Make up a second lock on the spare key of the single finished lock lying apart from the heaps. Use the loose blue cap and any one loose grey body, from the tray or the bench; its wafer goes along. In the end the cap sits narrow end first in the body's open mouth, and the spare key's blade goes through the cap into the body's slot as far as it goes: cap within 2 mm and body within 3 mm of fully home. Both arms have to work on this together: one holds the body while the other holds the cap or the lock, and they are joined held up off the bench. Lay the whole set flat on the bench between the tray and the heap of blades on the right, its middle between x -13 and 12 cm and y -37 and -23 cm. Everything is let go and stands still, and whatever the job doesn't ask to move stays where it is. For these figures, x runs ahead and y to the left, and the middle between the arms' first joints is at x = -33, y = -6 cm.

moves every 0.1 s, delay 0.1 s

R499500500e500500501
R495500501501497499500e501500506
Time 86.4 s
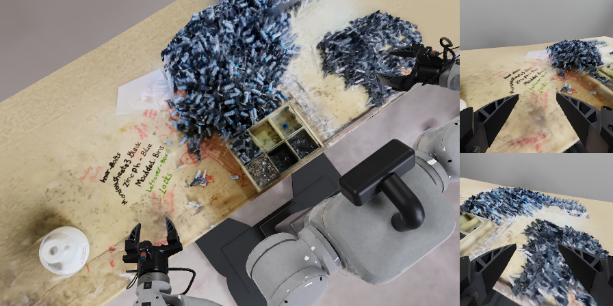C577 R616762377433559545555500584080e682692279 L449760261484556581597496522081e534743195

R489500503503493498500e502499513
R482499504504489497500e503499520
R477499504505486495500e503498525
R472499504506483495500e503497531
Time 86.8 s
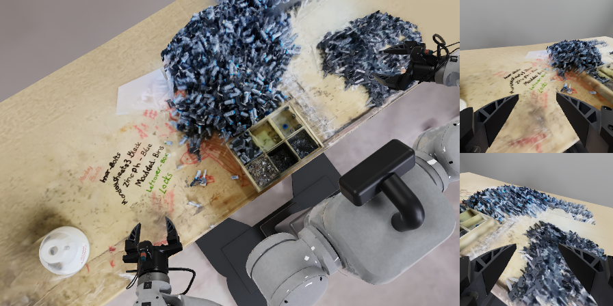C577 R611762378430560540545494589080e683692285 L449760261484556581597496522081e534743195

R466498503507480494500e502497537
R462500502509478493500e500496542
R457499500510475494500e497496546
R454501496510472493500e493496550
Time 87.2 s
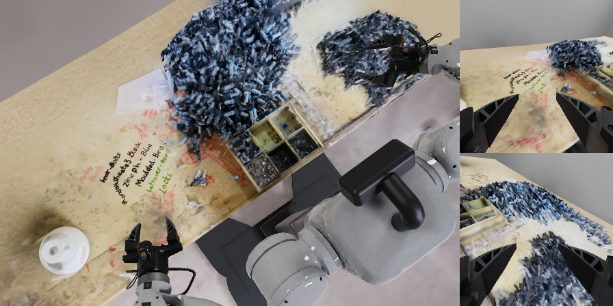C577 R597762378426562526517481597080e683690300 L449760261484556581597496522081e534743195

R450501493511470493500e488495554
R447500490512468493500e483495556
R447503485513466493500e478494557
R446503481513464493500e472494557
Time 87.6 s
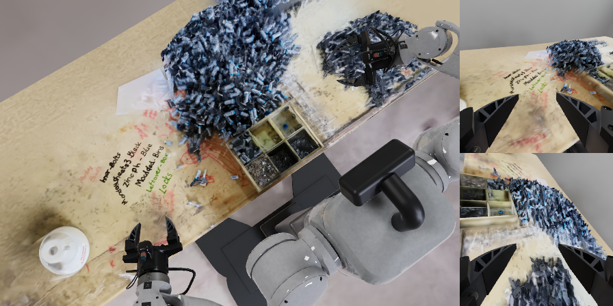C577 R578763375426567504473465590080e677689321 L449760261484556581597496522081e534743195

R446505475513463493500e465494556
R447506472514462494500e459494553
R449507467514461495500e454495550
R452508465515461494500e448493546
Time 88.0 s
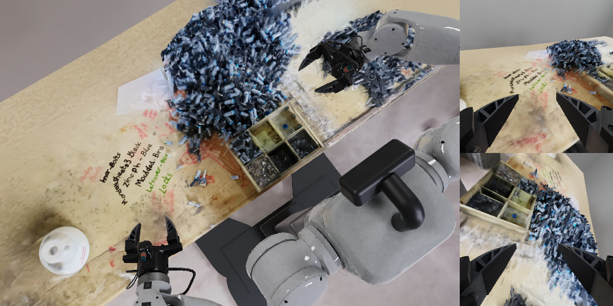C577 R557765365437575481430455555080e663686342 L449760261484556581597496522081e534743195

R455509463515460494500e443493542
R457509460515460496500e439494536
R459508460516460497500e437494529
R462508459516461497500e434495523
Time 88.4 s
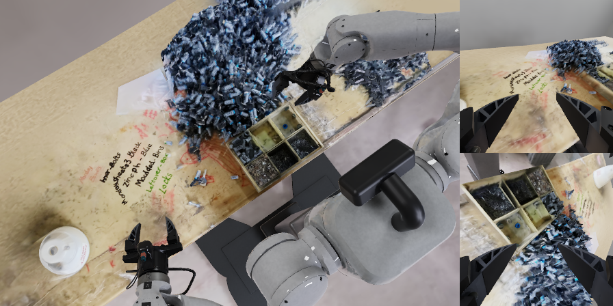C577 R540769350457585469411454498080e640684358 L449760261484556581597496522081e534743195

R464507459516462497500e433495517
R466507458515462498500e433496510
R468507458515463499500e434497504
R471507459514465499500e437497498
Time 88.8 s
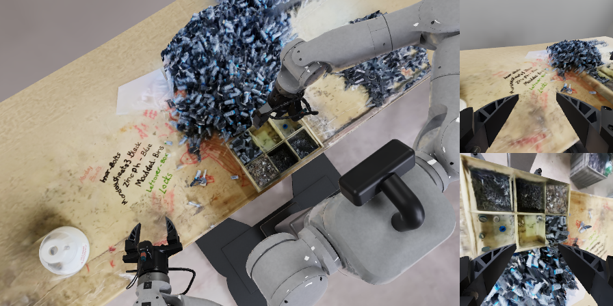C577 R526772334477593472426464442080e614682364 L449760261484556581597496522081e534743195

R473506458514467500500e440498493
R474505460513469501500e444498489
R477504460512471501500e449499486
R479502463512473502500e454499484
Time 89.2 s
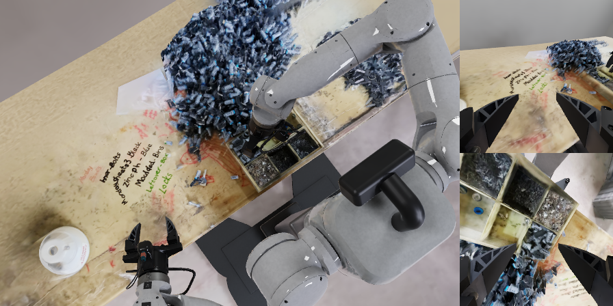C577 R516774318487598483461479410080e591681361 L449760261484556581597496522081e534743195

R482501463510475503500e459499482
R484501467509479502500e465499482
R486501471508482502500e469500483
R487500475507484503500e475500484
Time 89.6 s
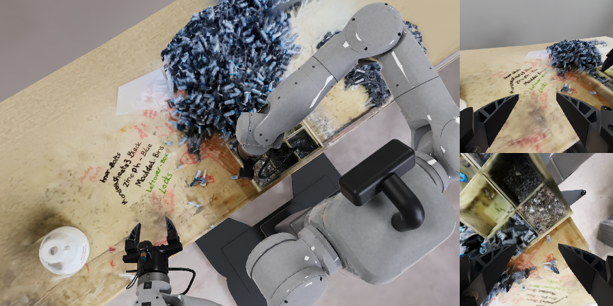C577 R509775304488599493493492401080e575681354 L449760261484556581597496522081e534743195

R491500479505487502500e481500487
R494499484504491501500e486500490
R496499491502495501500e492500494
R498500496e497500498
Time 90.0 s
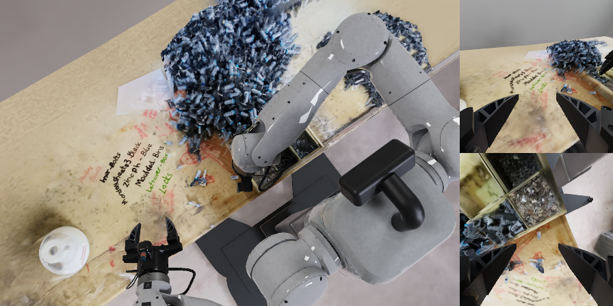C577 R505775297486599498509499400080e568680350 L449760261484556581597496522081e534743195

hold
hold
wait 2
R499508500e499508499
R498522499e498525499
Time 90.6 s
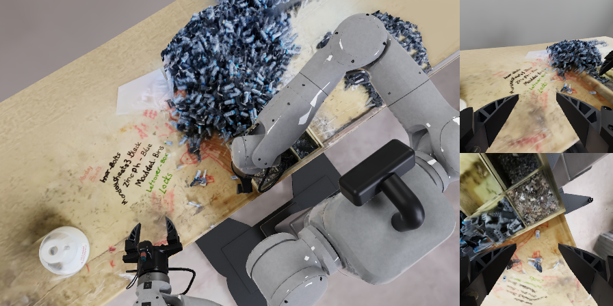C577 R505775297486599498510499401080e568681349 L449760261484556581597496522081e534743195

R500527497e498530498
R502516497e499517499
R501504499
hold
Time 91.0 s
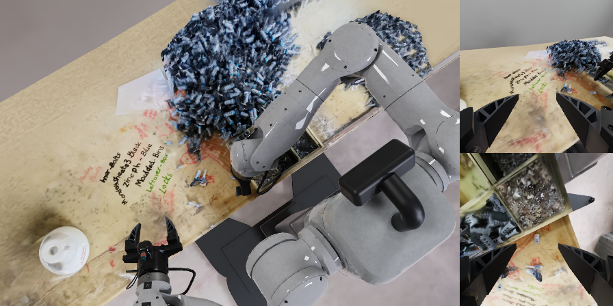C577 R505782296486599498511499401080e567689349 L449760261484556581597496522081e534743195

hold
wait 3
R499504500500500500460 L500500500500500500460
R499507500500500500460 L500500500500500500460
R500510499500500500460 L500500500500500500460e500490485
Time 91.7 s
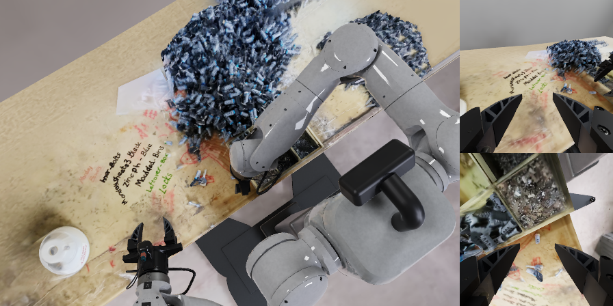C577 R504783296486599498510500401057e567689349 L449760261484556581597496522058e534743195

R500510499500500500479 L500500500500500500473e500487481
R500510499500500499491 L502503498499501499485
R499510499e495500496 L502502499499501500496
R499509499e495499496 Le500489486
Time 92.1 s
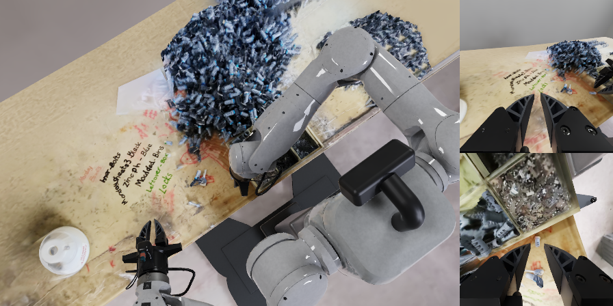C577 R504787296486599498510499401027e566691348 L448759261484556582597496522022e534740190

R499508501 Le499487484
R498508501 L502502499
R499509500
R500509500
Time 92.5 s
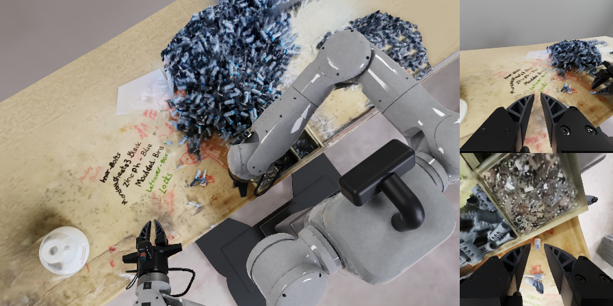C577 R503790296487599498511500401027e565692347 L448759261484556581597497522021e534737187

R500509500 Le500491490
R500506499 Le499490489
R500505499 L502503499
R499505500
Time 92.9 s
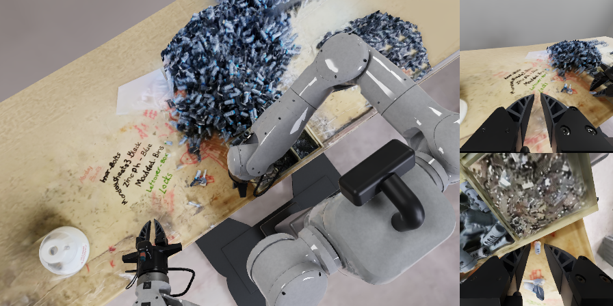C577 R503793296487599498511500401027e565694346 L448759261484556581597496522021e534735184

R500504500500500500473
R500501500500500500473
R500500499500500500487
R500500499500500500491
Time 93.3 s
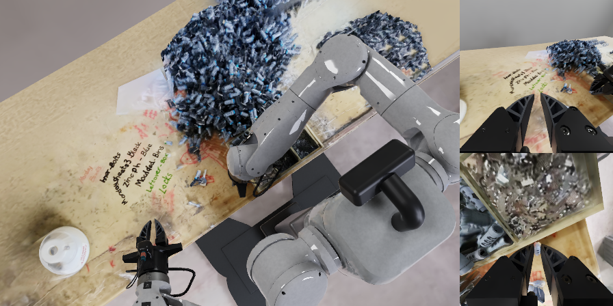C577 R503794296487599498511500401010e564694346 L448760262484556581598496522021e534734184

R501500500500500500491
R501500500500500500491
R500498500
R500496501
R500494501e499490501 Le500495494
R499493501e499490501 Le500494494
R500495501
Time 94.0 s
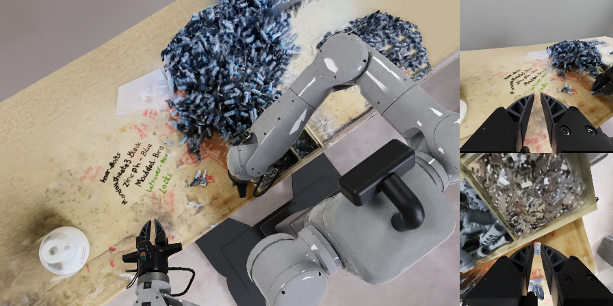C577 R503792296487599498510500401010e564693346 L448759262484556581597497522021e534734183

R501496499
R500496500
R499495501
R499495501
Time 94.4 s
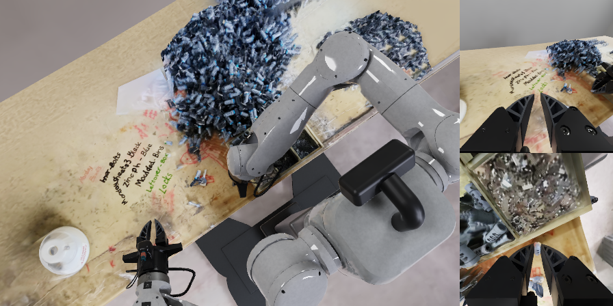C577 R503791295487599498511500401010e564691346 L448760262484556581598496522021e533733183

R499495501
R500495501
R500495501
R499495501
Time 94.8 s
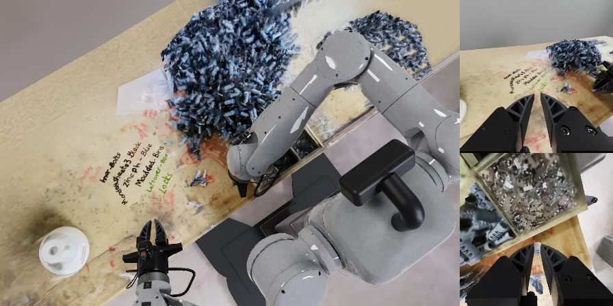C577 R503790295487599498511500401010e564690346 L449760262484556581598496522021e533733183

R499494501 Le500496496
R499494501 Le500496496
R499496501
R500498501
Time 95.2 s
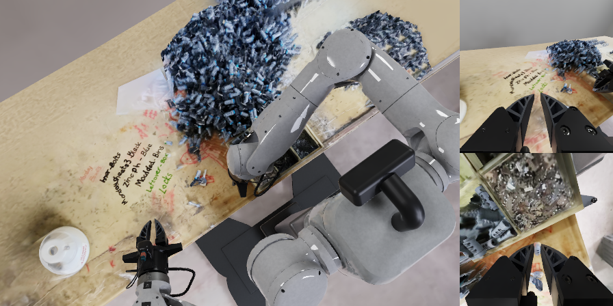C577 R503788295487599498511500401010e564689346 L448760262484556581598497522021e533732182

Re499494500
Re499494500
hold
hold
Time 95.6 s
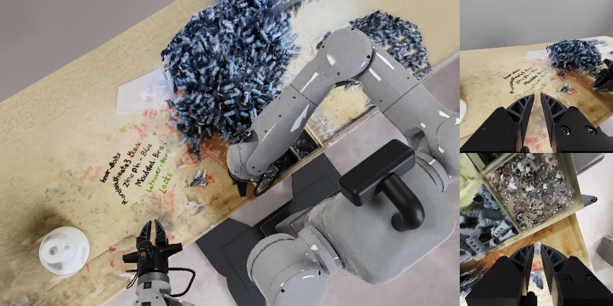C577 R503788296486599499511500401010e564688346 L449760262484556581598496522021e533732182

hold
R500499498498502501491e502501502
R499496496494507501491e508506506
R497492494488514501491e517514512
R495487494482522501491e526521517
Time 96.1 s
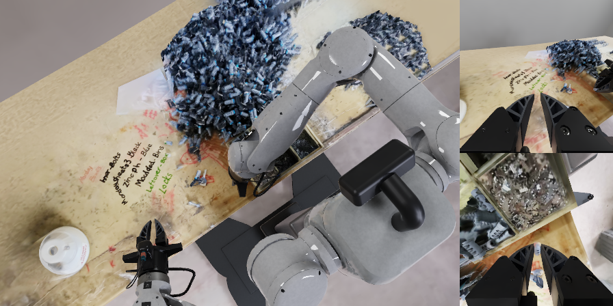C577 R503787294486599494504494400010e567690348 L449760262484556581598496522021e533732182

R494483498478529501491e535526520
R494480508475534500491e544531520
R497479520473539498491e554533519
R502480536473543496491e562534515
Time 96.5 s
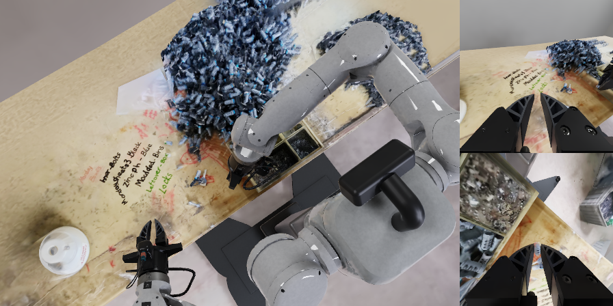C577 R501780294478593470463463415010e581700355 L449760262484556581598496522021e533732182

R510483550474546494491e570532510
R521488562474548492491e576527504
R535492571476548490491e580520497
R549497576478547488491e581512491
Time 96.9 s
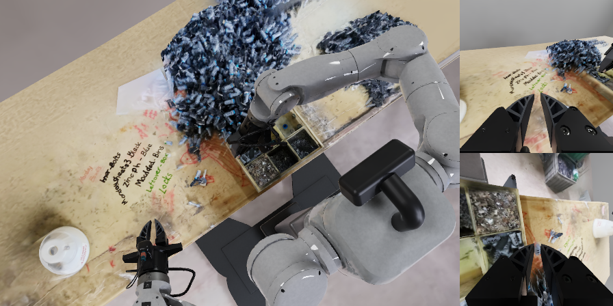C577 R506773314462581456419448473010e608711358 L449760262484556581598496522021e533732182

R561498574480545486491e579503485
R571499570482542485491e575493481
R576496562485538485491e568484478
R577493553488533485491e560477477
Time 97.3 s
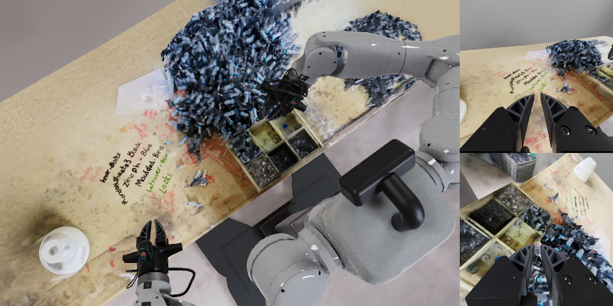C577 R531772342452578461414468541010e638712353 L449760262484556581598496522021e533732182

R573489542490529486491e551472478
R566486533492525487491e542469480
R556485524494519489491e532470483
R544485517496514491491e523473486
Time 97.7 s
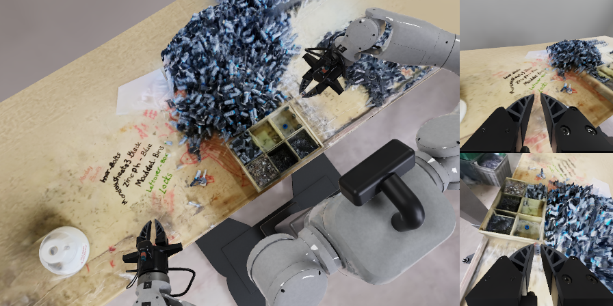C577 R558768357453582468433491574010e657702345 L449760262484556581598496522021e533732182

R532488511497510493491e516479490
R519493506498506496491e509487494
R508497502499503498491e504495497
R503499501
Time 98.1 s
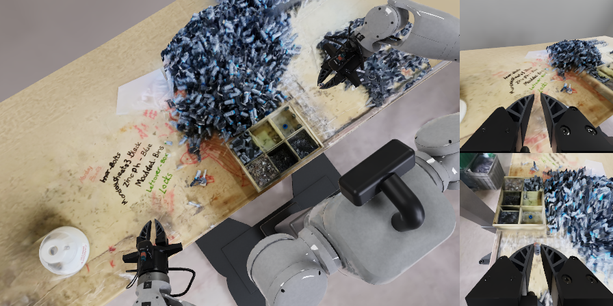C577 R569764361456584470443500582010e663695341 L449760262484556581598496522021e533732182

hold
hold
hold
L503499506502502499500e497500500
L511498521505509499500e488500499
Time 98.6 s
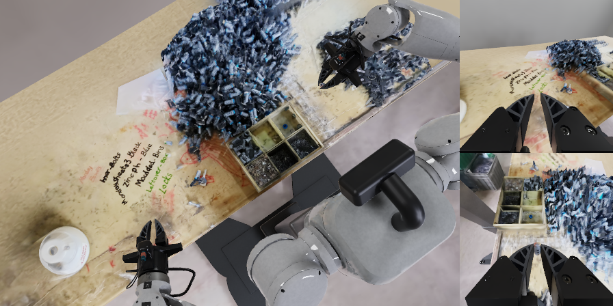C577 R569764361456585470443500583010e663695341 L449760262484556582598496521021e532732182

L522496540509518498500e475499498
L534494553513525496500e462497497
L544494555515529495500e454493498
L550496548514530493500e449489500
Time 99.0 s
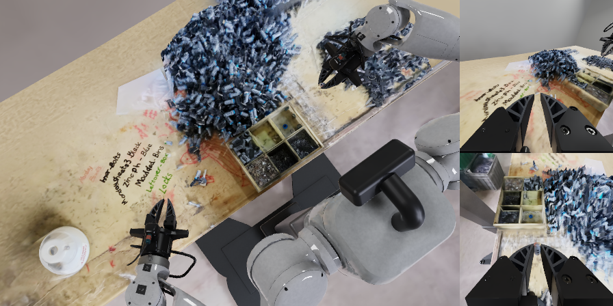C577 R569764361456585470444500583010e664695341 L460757279510542590599491493021e522731181

L551498537513530492500e446485502
L546501524510527492500e446482505
L537506511507522492500e450479506
L528508502505517493500e456478507
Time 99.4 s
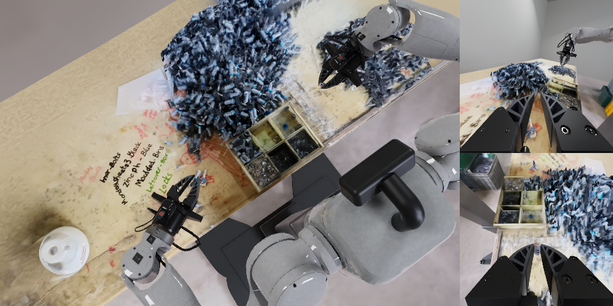C577 R569764361456585470444500583010e664695341 L479756292549521585587486454021e502725181

L518510496502513494500e464479508
L510508494500509496500e473483507
L504506496499505498500e483489505
L501503498e493495502
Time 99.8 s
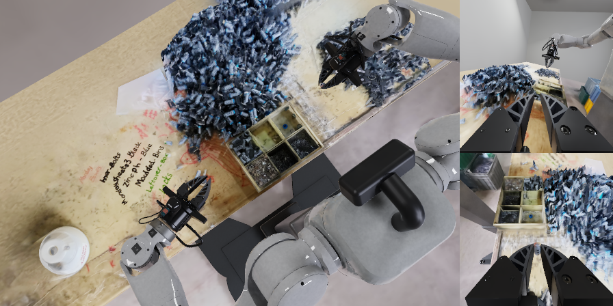C577 R569764361456585470444500583010e664695341 L486759291563514576578481440021e489718184

hold
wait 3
L501500501e500501501
L505502504500501499500e501505503
L511505508500502498500e501510506
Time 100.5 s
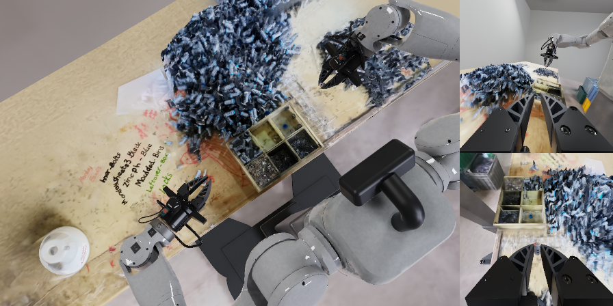C577 R569764361456585470444500583010e664695341 L487760291564514575576481439021e488717185

L517507513499503497500e502515509
L523508518499505496500e502519513
L530507523500507496500e501523518
L536506528500508496500e501525523
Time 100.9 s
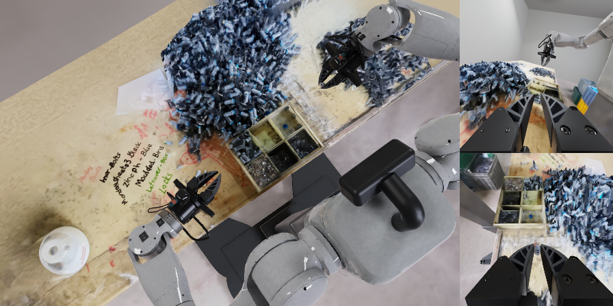C577 R569764361456585470444500583010e664695341 L495763296569513571572476435021e488723189

L543504533500510496500e500526529
L550501537500513497500e498527536
L555497539500516499500e496527543
L560493539501518501500e495524549
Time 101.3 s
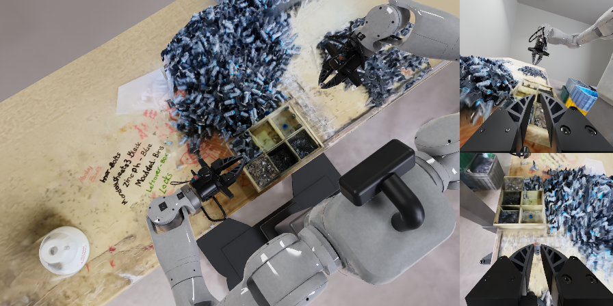C577 R569764361456585470444500583010e664695341 L513766308580511559559470425021e488733201

L564491538501520504500e493520555
L567490534501522507500e492514561
L566489530502523510500e491508565
L564491523502524514500e490500568
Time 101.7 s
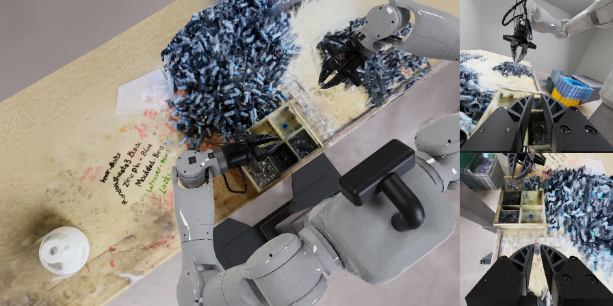C577 R569764361456585470444500583010e664695341 L539765321593517533537472411021e485739222

L559495517503524519500e490492570
L551500511504524523500e491485570
L541506507504523526500e493477568
L529511505505521528500e494470565
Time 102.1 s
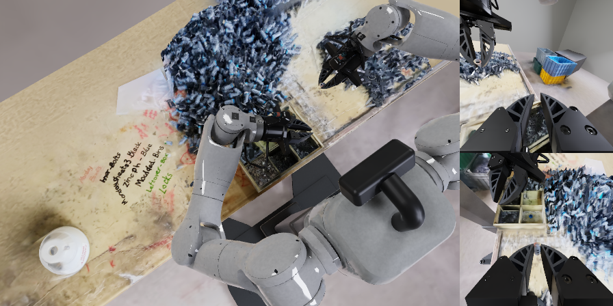C577 R569764361456585470444500583010e664695341 L562766326590543502512480403021e482736248

L516516505506518531500e496465560
L502519506507516532500e499461554
L491519508508515532500e501458549
L480518511509512532500e503456543
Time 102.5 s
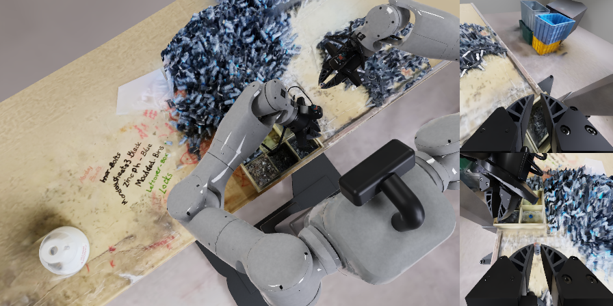C577 R569764361456585470444500583010e664695341 L567774327562577487495488401021e481723271

L472515515510510531500e504457536
L468511517510508528500e506459530
L467507517509506525500e507463525
L467504517508505522500e507468519
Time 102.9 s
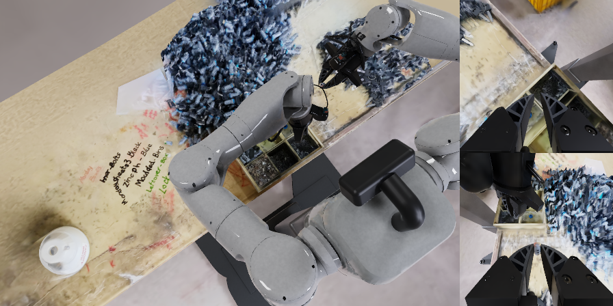C577 R569764361456585470444500583010e664695341 L555781332524597492486495401021e482708284

L472500515507504518500e507474515
L479499512505503513500e505480510
L488498508503502508500e503488506
L495499504502500503500e502495502
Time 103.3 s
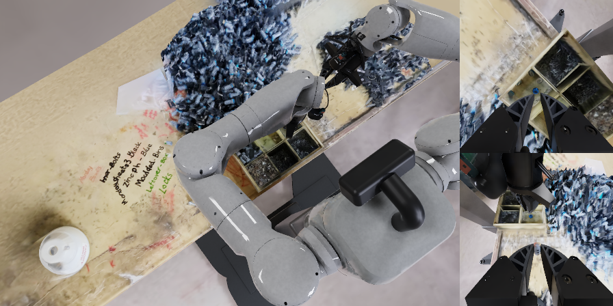C577 R569764361456585470444500583010e664695341 L545782337502600499482499402021e484698289

hold
hold
hold
hold
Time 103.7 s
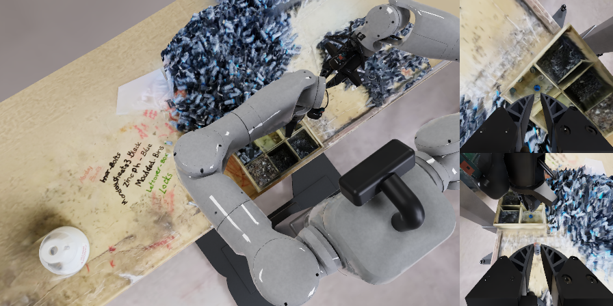C577 R569764361456585470444500583010e664695341 L544782338500600500482500402021e484697290

L500503500
L500507500
L500510499
L500510499e503499503
L501510500e504497503
